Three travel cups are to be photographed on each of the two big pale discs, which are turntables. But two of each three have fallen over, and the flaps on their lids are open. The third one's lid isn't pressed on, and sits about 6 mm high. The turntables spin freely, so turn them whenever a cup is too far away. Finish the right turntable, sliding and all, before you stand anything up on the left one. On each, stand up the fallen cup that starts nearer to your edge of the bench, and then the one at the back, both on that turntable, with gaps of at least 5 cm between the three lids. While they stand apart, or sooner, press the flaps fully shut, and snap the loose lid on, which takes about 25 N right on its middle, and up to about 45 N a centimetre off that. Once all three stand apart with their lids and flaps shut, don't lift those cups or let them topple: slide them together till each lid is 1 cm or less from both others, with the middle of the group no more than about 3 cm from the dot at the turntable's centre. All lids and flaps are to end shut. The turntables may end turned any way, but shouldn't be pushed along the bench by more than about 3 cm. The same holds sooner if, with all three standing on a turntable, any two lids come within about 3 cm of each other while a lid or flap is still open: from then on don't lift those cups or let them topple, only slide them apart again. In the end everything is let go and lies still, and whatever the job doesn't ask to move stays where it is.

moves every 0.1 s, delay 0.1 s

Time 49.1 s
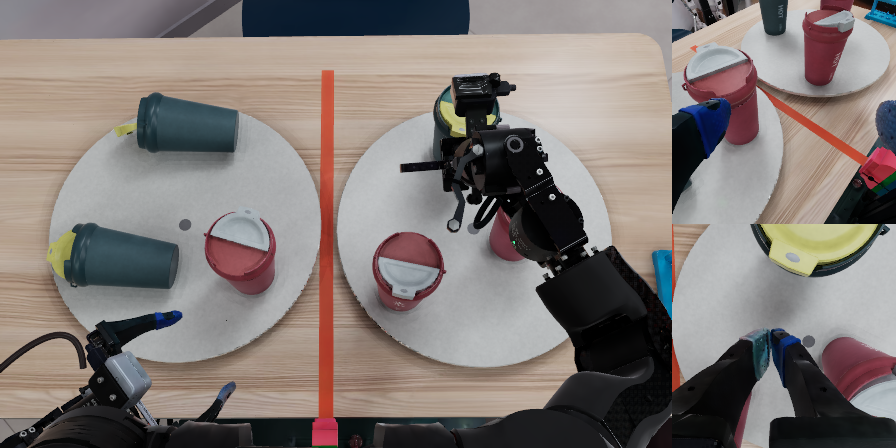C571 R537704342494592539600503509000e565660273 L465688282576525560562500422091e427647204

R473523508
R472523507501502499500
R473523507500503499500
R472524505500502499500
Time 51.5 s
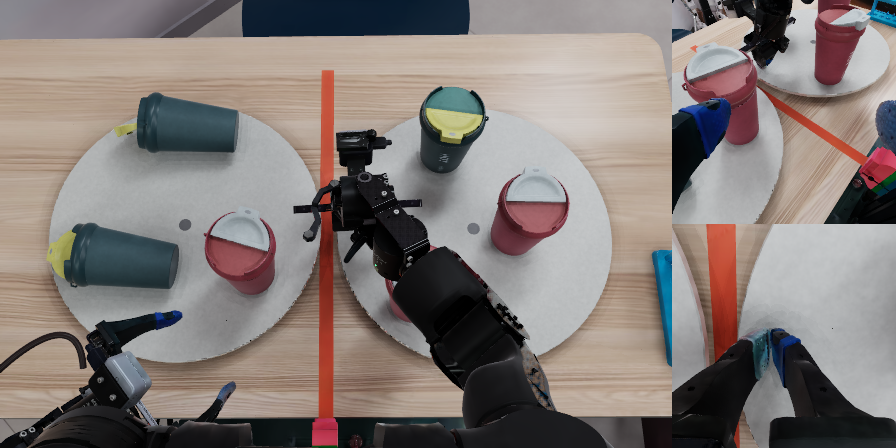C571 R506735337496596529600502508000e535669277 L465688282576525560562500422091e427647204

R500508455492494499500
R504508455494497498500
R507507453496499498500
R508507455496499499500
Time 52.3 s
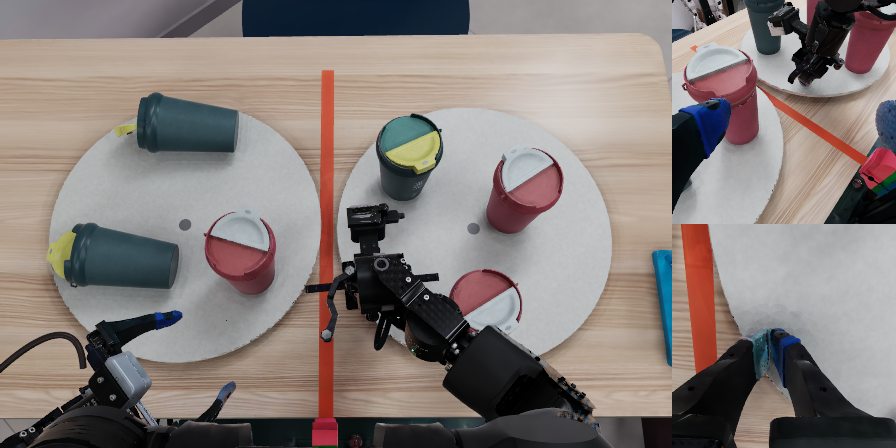C571 R511735310497597524600500509000e551675259 L465688282576525560562500422091e427647204

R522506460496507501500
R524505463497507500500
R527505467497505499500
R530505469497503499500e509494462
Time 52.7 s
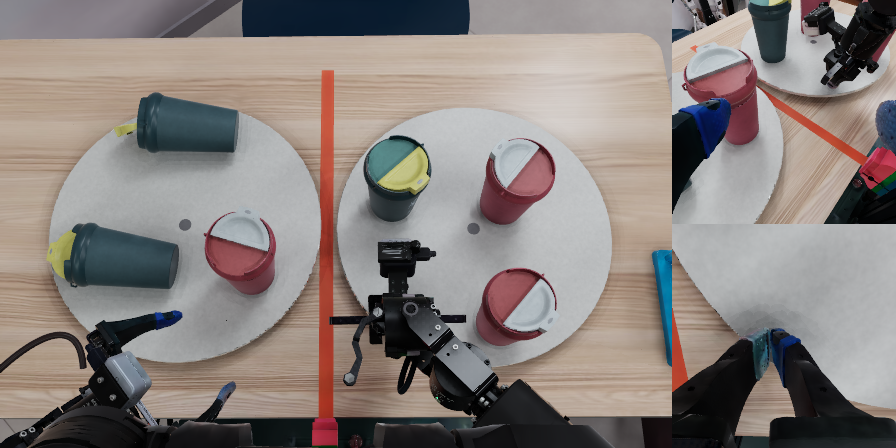C571 R520735299499597525600501501000e555675245 L465688282576525560562500422091e427647204

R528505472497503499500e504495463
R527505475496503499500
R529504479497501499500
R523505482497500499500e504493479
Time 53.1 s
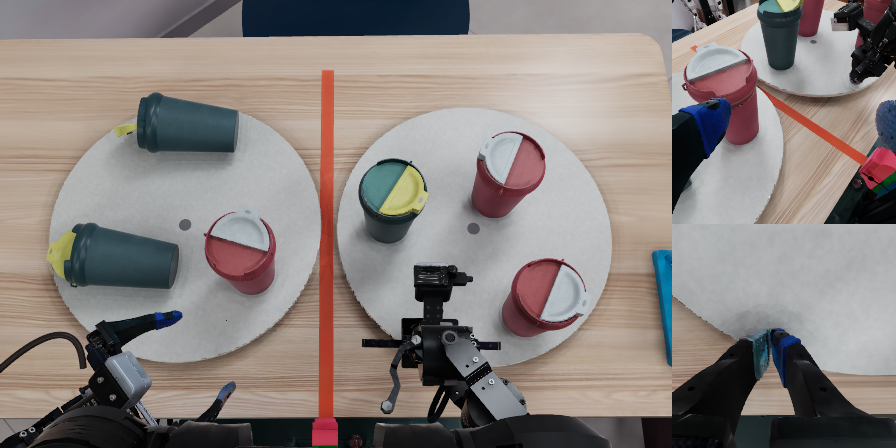C571 R530735291500597525600501498000e559673235 L465688282576525560562500422091e427647204

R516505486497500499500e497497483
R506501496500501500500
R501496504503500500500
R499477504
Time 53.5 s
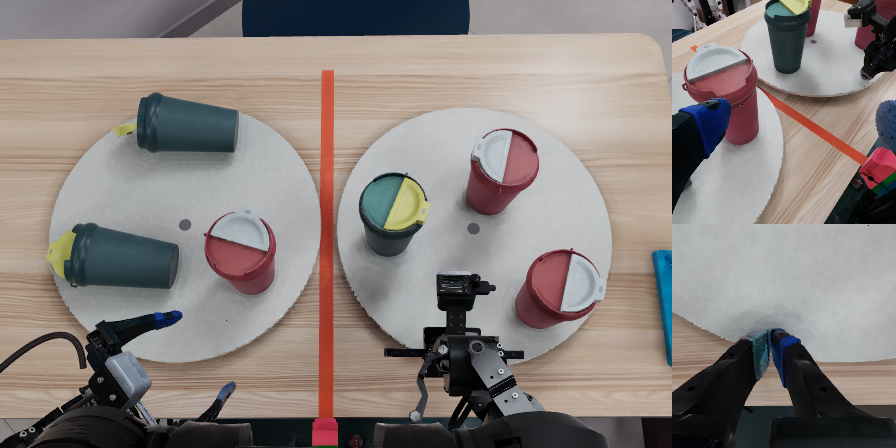C571 R535735289500597525600500498000e560671230 L465688282576525560562500422091e427647204

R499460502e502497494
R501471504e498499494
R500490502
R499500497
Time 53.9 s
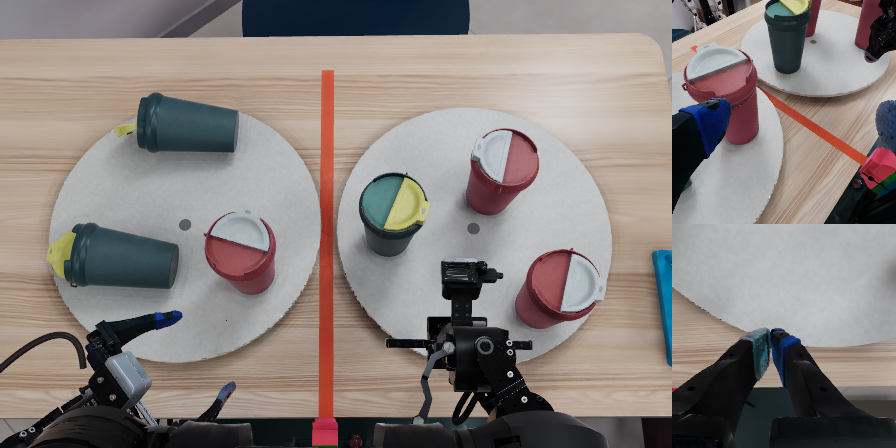C571 R535725291500596527600500498000e561670229 L465688282576525560562500422091e427647204

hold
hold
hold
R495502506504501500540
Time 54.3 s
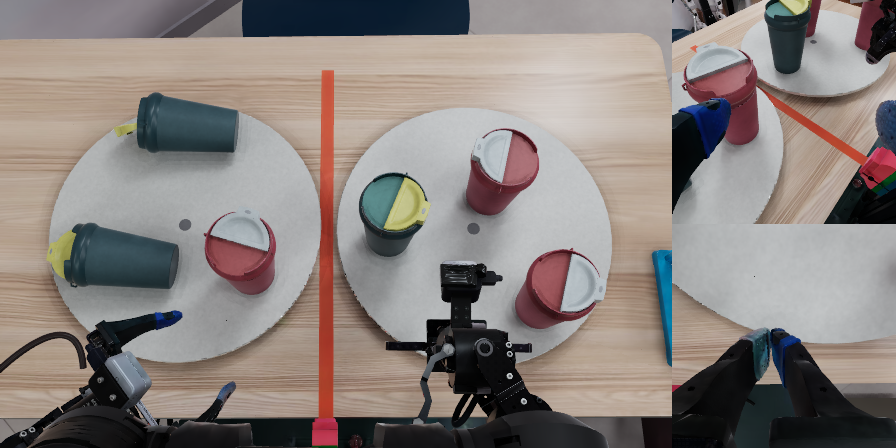C571 R535725290500597526600500498000e560670228 L465688282576525560562500422091e427647204

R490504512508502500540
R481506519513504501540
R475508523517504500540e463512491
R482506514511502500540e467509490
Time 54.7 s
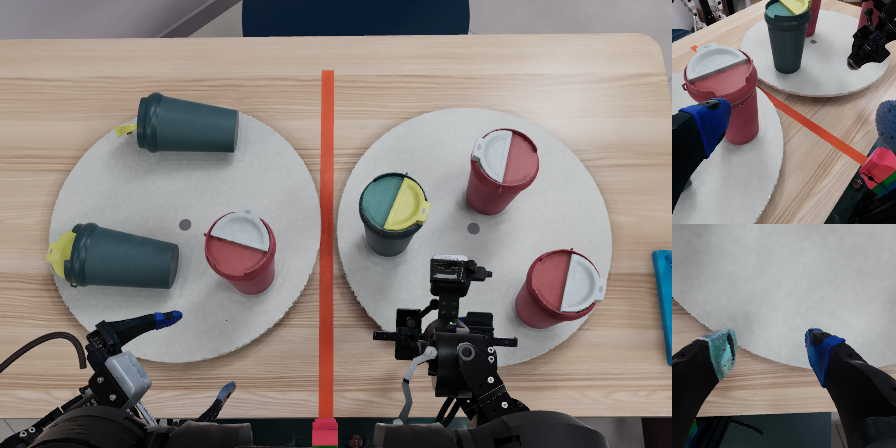C571 R531726297502591542600500494051e555673227 L465688282576525560562500422091e427647204

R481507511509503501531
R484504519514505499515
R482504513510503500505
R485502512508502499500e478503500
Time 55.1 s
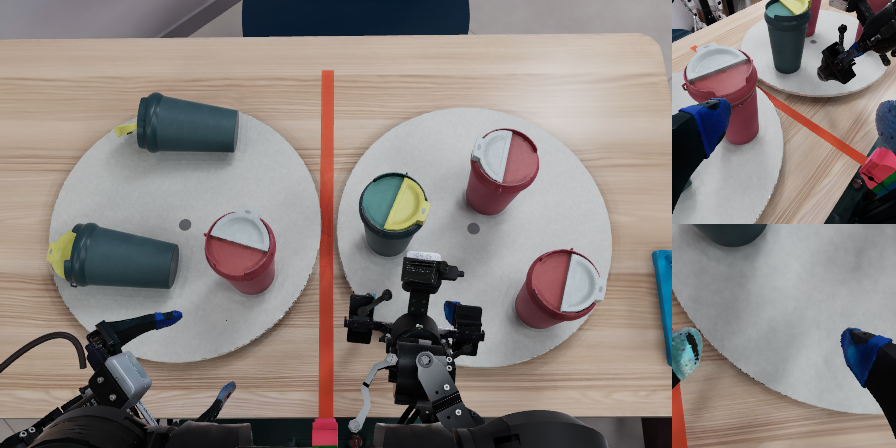C571 R523727303505582557599502490089e543675225 L465688282576525560562500422091e427647204

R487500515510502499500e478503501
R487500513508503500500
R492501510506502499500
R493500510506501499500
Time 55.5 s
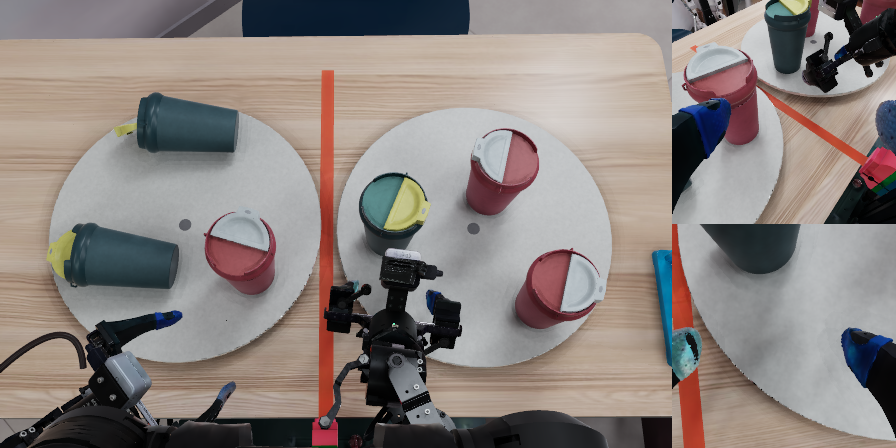C571 R519727308508575566599502487090e536676225 L465688282576525560562500422091e427647204

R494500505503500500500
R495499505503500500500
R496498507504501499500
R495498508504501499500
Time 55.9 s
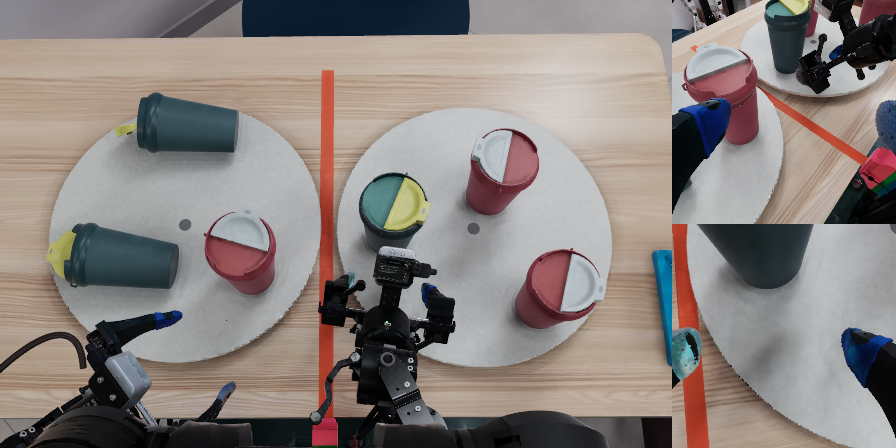C571 R517727311509571570599502485090e534677226 L465688282576525560562500422091e427647204

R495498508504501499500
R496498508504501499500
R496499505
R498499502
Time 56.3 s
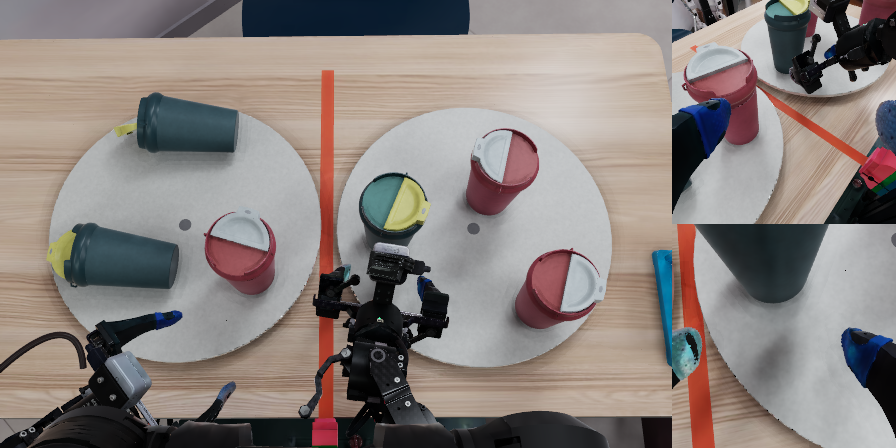C571 R516727313511568573599501483090e532677228 L465688282576525560562500422091e427647204

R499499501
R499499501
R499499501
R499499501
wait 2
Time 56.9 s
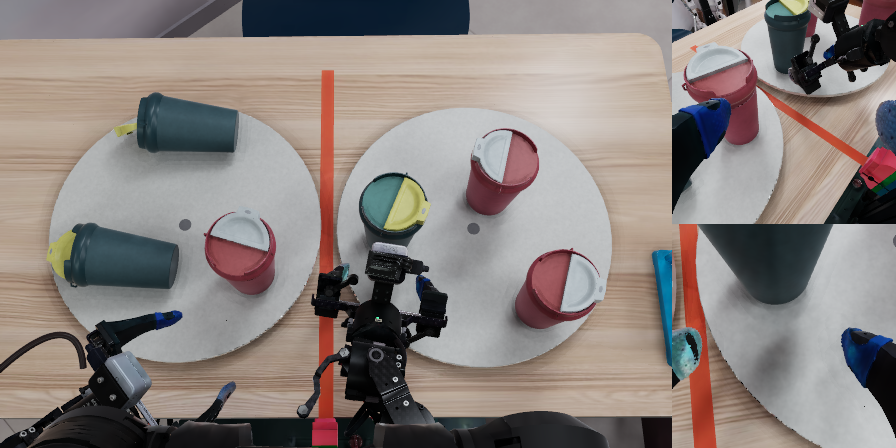C571 R516726314511567573599501483090e532677228 L465688282576525560562500422091e427647204

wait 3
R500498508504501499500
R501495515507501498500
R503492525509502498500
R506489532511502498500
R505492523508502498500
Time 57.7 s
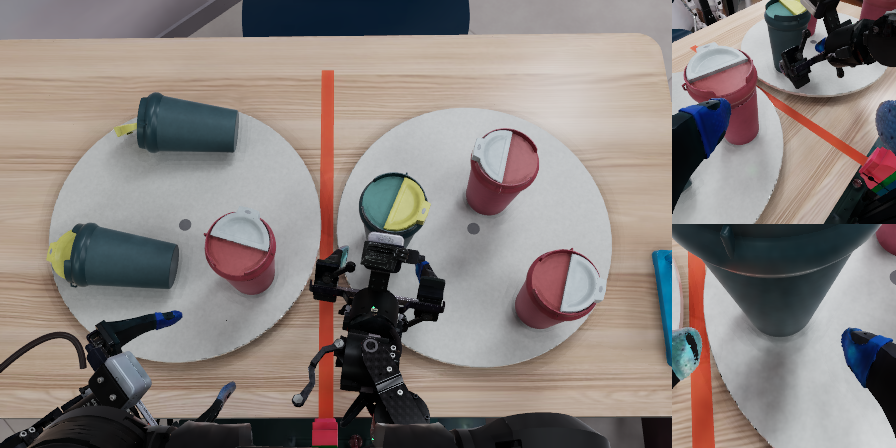C571 R516723321514558580599500483090e530678231 L465688282576525560562500422091e427647204

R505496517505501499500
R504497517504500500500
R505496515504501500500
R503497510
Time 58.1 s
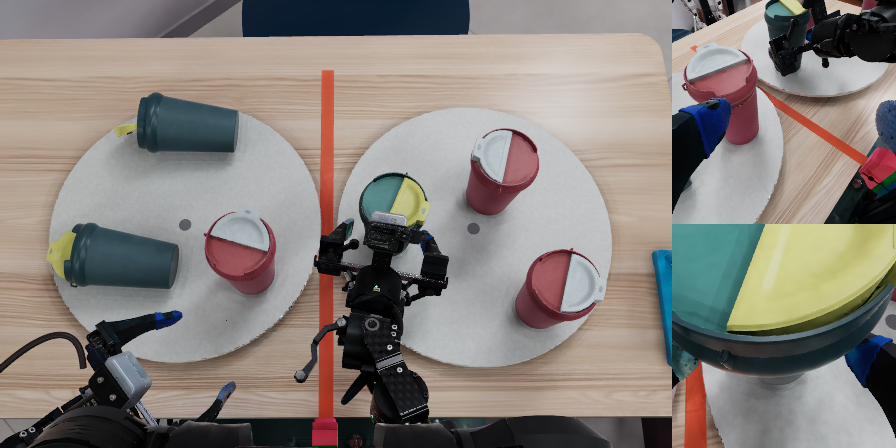C571 R518721329516550585598499482090e530679236 L465688282576525560562500422091e427647204

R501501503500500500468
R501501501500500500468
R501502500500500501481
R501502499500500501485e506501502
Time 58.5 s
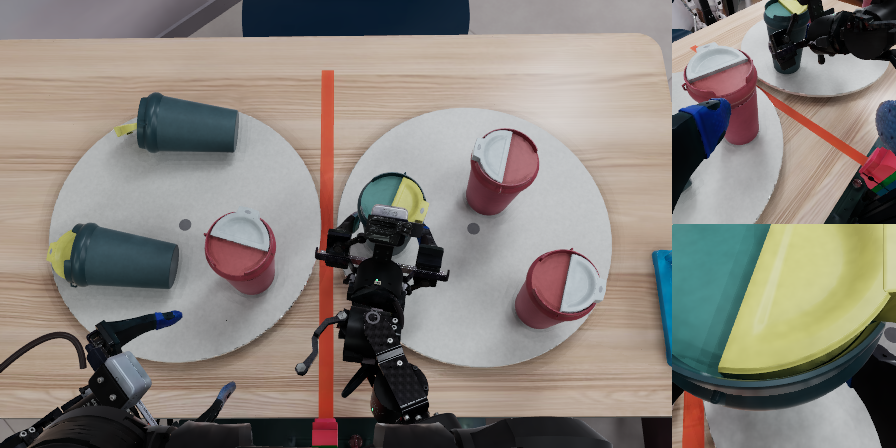C571 R518720331516549586598499482074e530679238 L465688282576525560562500422091e427647204

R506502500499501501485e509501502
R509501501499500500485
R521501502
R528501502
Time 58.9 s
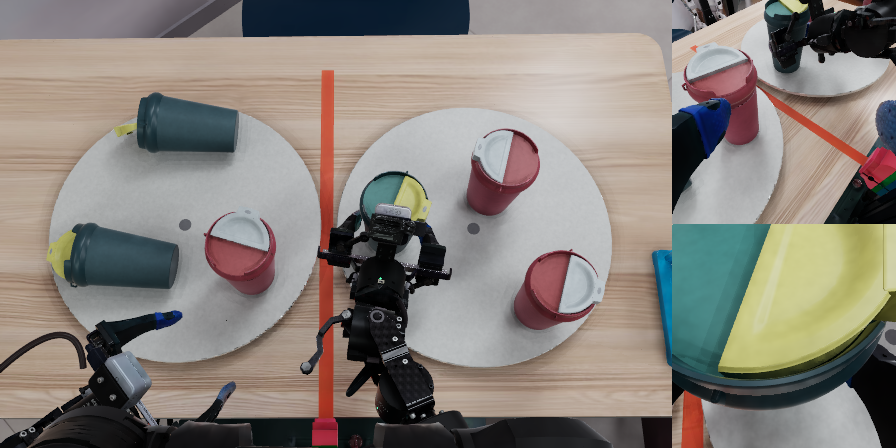C571 R519720331515549586599500483074e532679238 L465688282576525560562500422091e427647204

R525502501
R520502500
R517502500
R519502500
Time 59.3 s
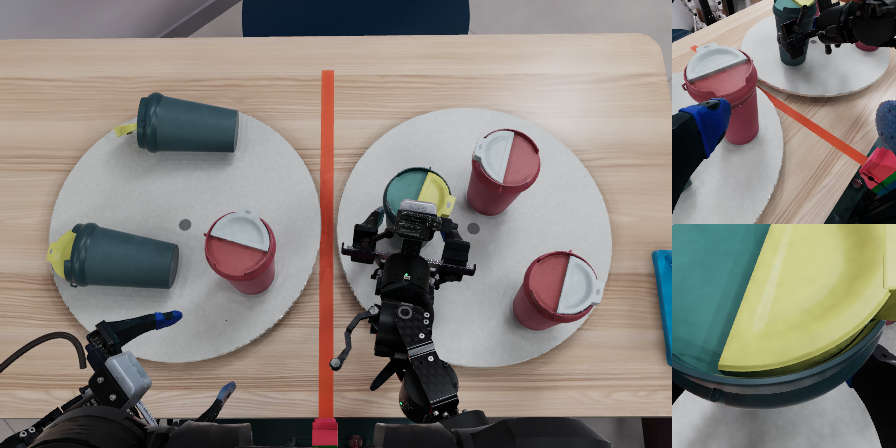C571 R527720332515548586599500483074e536679238 L465688282576525560562500422091e427647204

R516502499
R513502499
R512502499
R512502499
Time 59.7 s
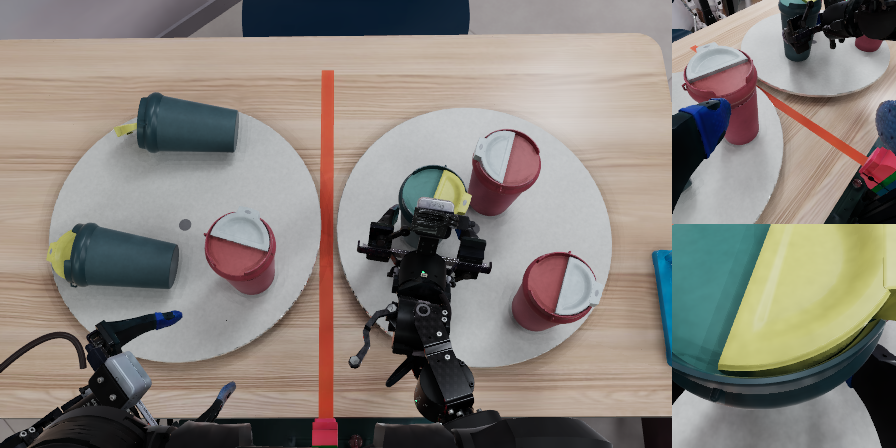C571 R531720333515548586599500483074e539679238 L465688282576525560562500422091e427647204

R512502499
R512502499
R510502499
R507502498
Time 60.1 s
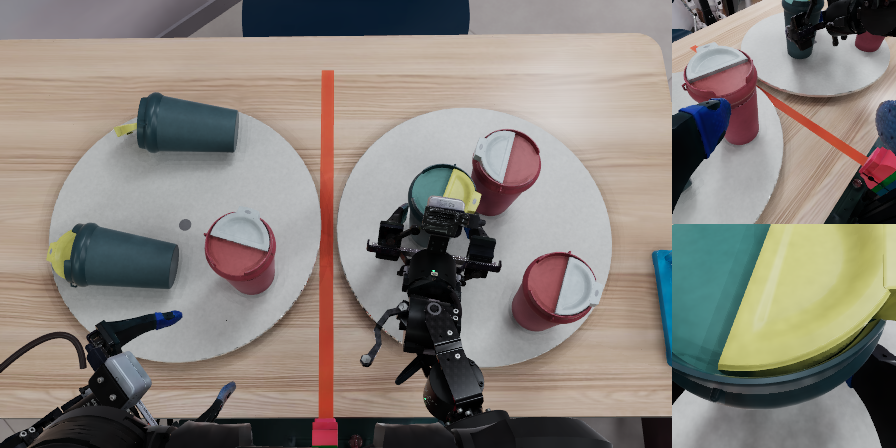C571 R534720333515548586599500483074e540679238 L465688282576525560562500422091e427647204

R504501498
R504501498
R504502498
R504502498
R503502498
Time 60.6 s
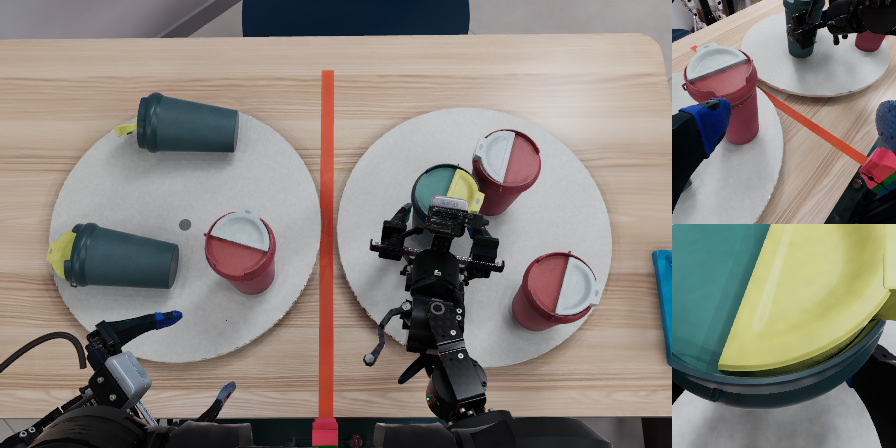C571 R535720333515548586598500483074e540679238 L465688282576525560562500422091e427647204

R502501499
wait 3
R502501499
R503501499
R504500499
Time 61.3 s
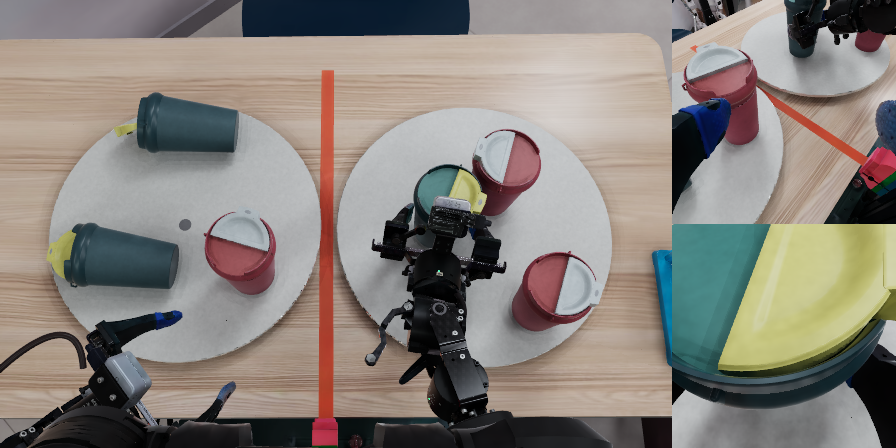C571 R536720333516548586598500482074e541679238 L465688282576525560562500422091e427647204

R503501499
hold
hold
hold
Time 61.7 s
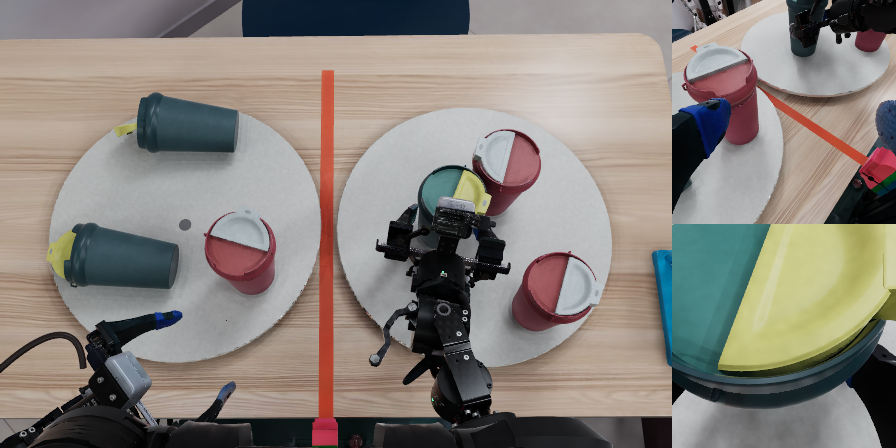C571 R537720333516549586598500481074e541679238 L465688282576525560562500422091e427647204

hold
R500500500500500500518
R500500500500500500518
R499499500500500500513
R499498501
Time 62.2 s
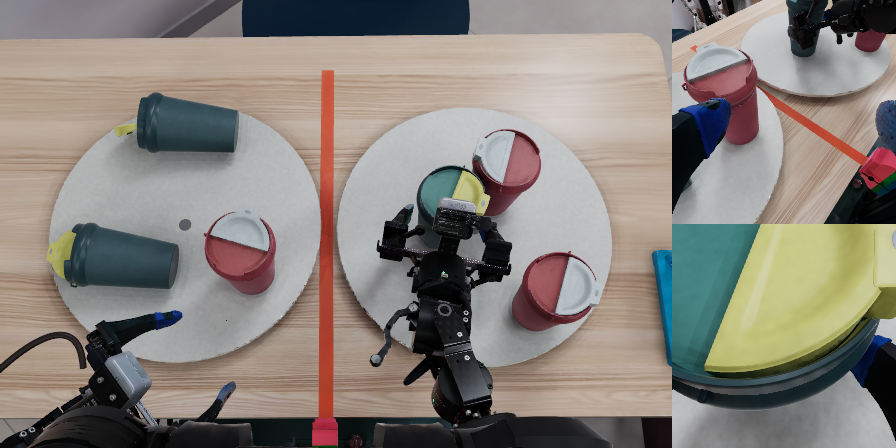C571 R537720333516549586598500481089e541679237 L465688282576525560562500422091e427647204

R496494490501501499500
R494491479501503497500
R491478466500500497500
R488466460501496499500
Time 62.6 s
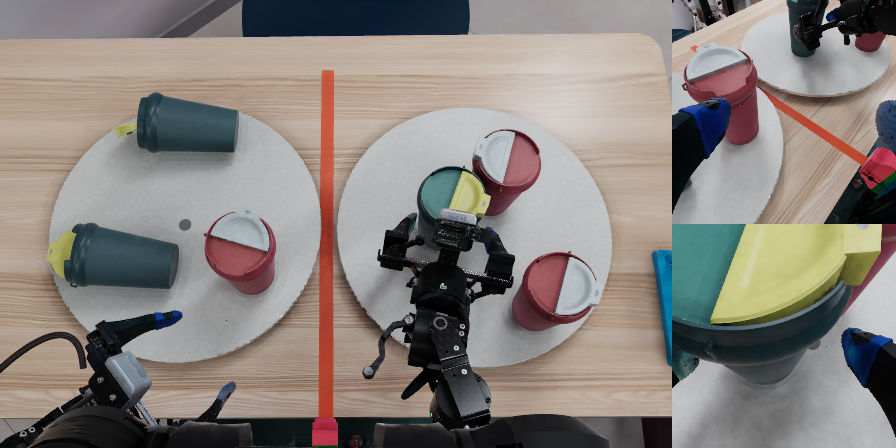C571 R538718327521549585597497478090e542677232 L465688282576525560562500422091e427647204

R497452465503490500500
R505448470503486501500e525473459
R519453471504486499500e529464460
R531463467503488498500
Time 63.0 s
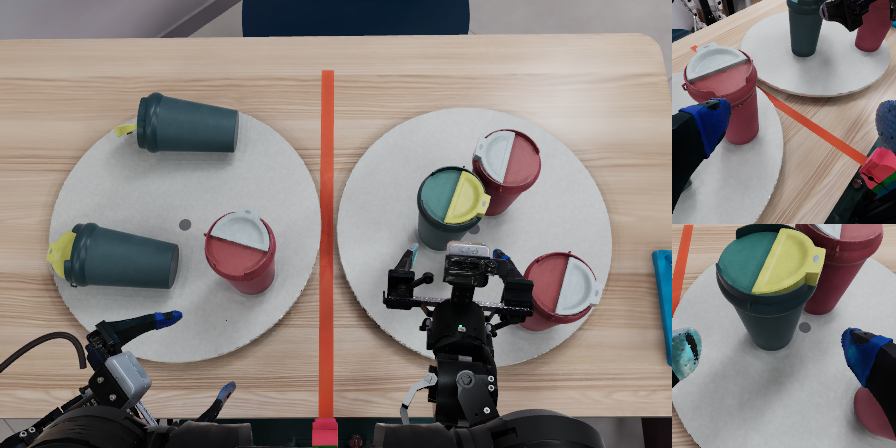C571 R537701313508546588600497493090e551668217 L465688282576525560562500422091e427647204

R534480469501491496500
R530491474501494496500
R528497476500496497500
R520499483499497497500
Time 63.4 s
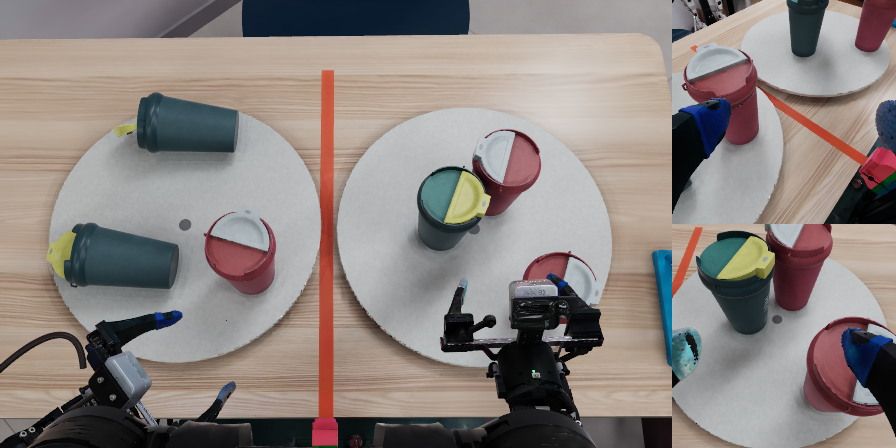C571 R550693302499544590600495503090e560652205 L465688282576525560562500422091e427647204

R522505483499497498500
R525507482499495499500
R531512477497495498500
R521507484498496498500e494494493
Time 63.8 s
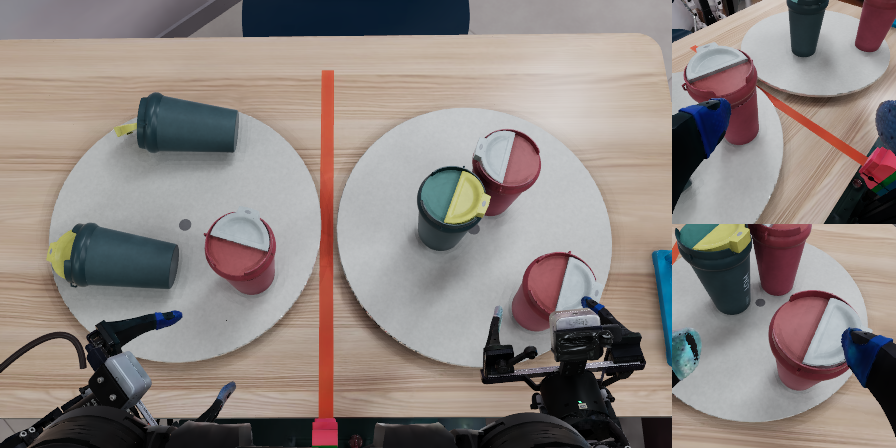C571 R559695295495544589599493510090e563644202 L465688282576525560562500422091e427647204

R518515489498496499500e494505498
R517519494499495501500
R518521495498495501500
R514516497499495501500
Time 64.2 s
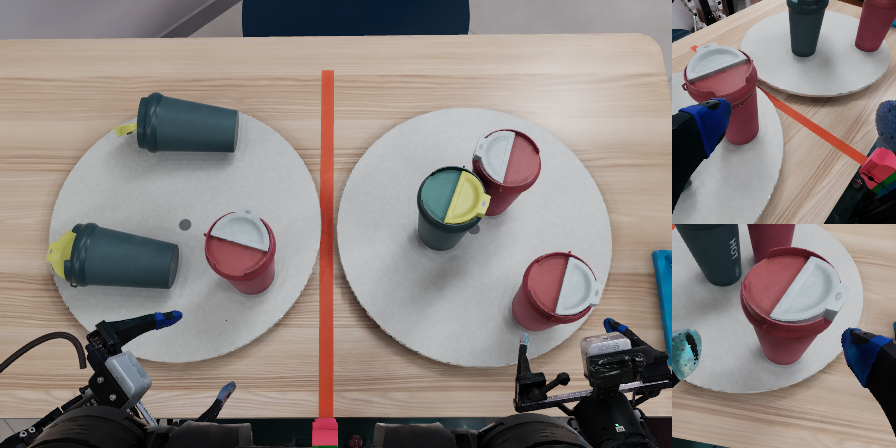C571 R566701289488547587598494517090e563643202 L465688282576525560562500422091e427647204

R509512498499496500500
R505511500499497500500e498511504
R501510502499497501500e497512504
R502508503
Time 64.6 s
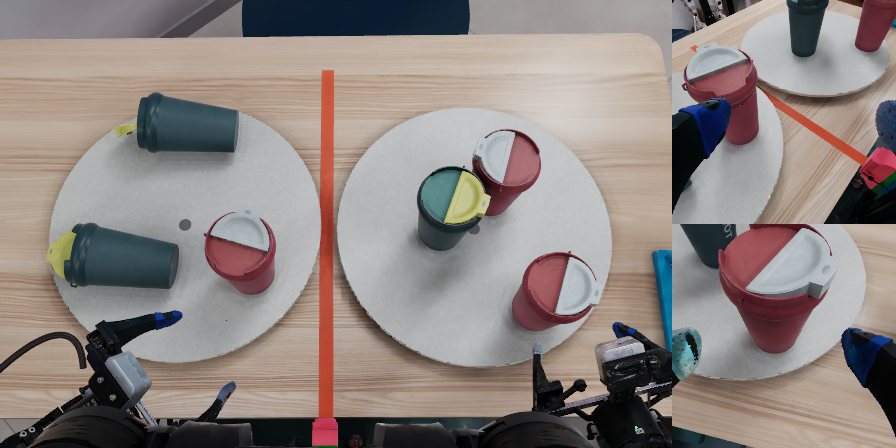C571 R570706289483549586597494522090e566645205 L465688282576525560562500422091e427647204

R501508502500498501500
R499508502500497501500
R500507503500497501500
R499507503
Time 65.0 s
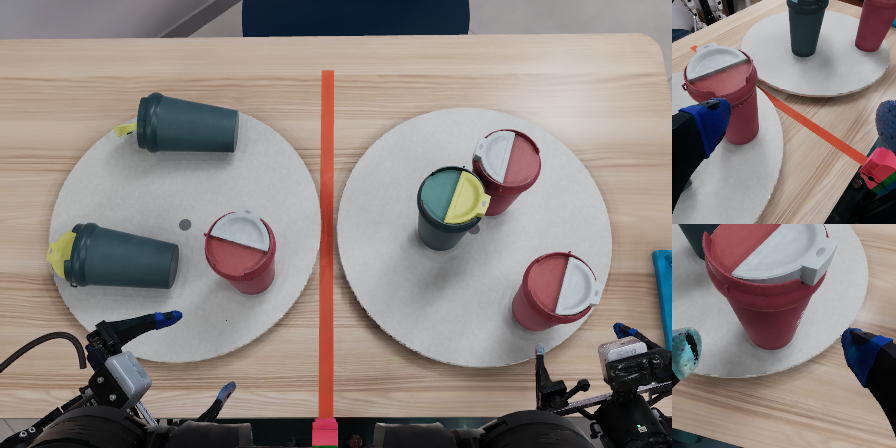C571 R571709289481549585597496524090e566648206 L465688282576525560562500422091e427647204

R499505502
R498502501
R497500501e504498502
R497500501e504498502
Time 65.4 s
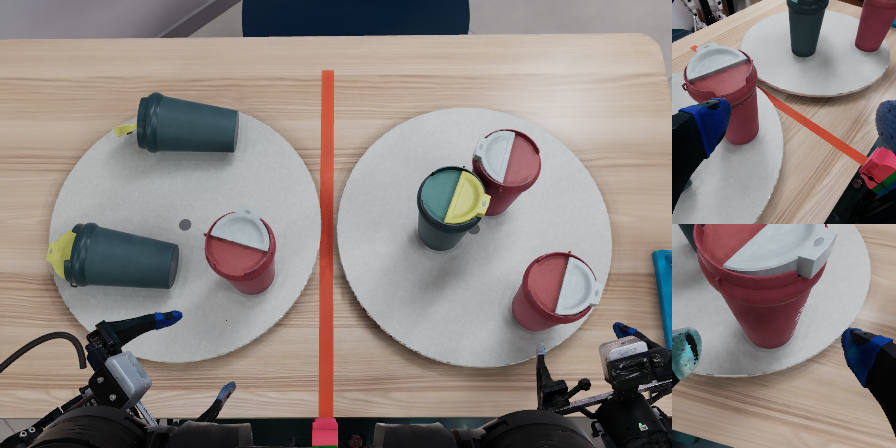C571 R572711290480549585597496525090e567649207 L465688282576525560562500422091e427647204

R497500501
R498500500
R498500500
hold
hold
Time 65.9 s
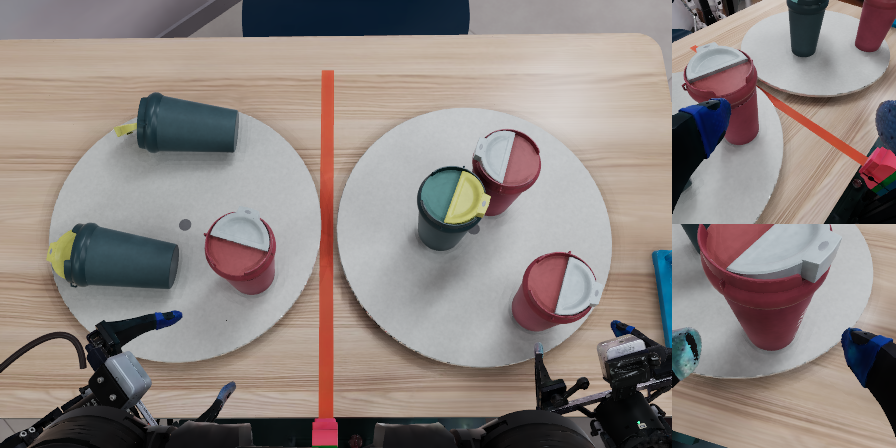C571 R571711290480549585597496526090e567649208 L465688282576525560562500422091e427647204

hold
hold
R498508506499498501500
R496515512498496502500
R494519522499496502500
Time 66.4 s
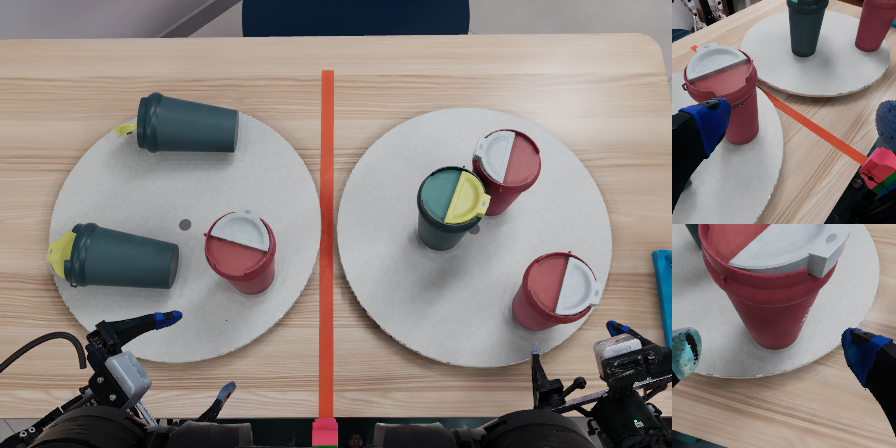C571 R570713291477549584596498527090e568650210 L465688282576525560562500422091e427647204

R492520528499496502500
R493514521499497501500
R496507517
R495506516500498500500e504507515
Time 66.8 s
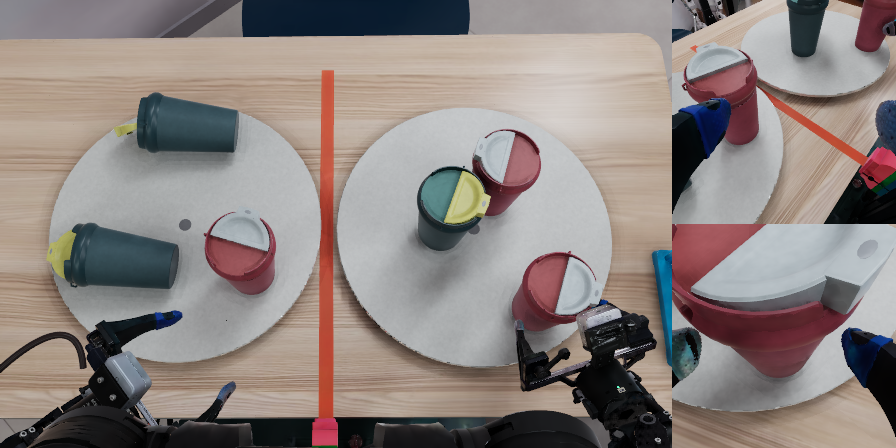C571 R567719299473549583595501531090e569657217 L465688282576525560562500422091e427647204

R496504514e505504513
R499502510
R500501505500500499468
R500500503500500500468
